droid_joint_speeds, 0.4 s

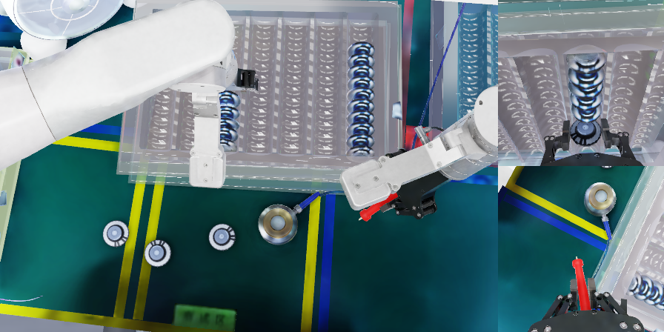R joints 82 53 -104 -106 23 13 62, 306 -102 113, -22 36 -91, 86 52 0, 13. L joints -72 36 90 -93 34 -26 -72, 451 134 89, 22 1 -98, -7 100 -1, 40. Camera 149 14 890, 23 9 -97, 12 -99 -6

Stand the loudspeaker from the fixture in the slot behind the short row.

[0.00, 0.00, 0.00, 0.00, 0.00, 0.00, 0.00, 1.00, -0.10, 0.04, 0.16, -0.10, -0.04, 0.11, 0.05, 0.99]
